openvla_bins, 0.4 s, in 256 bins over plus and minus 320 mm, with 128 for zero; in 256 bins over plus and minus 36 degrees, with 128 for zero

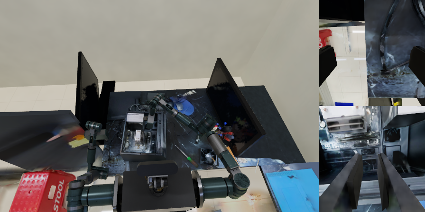R -72 137 1296, -13 54 83, 12 -82 56, 16. L -455 272 1336, 0 53 85, 100 -6 3, 80. Camera 1393, 0 -56 -83

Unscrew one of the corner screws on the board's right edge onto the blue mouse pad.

125 135 147 126 128 130 46 128 128 128 128 128 128 255
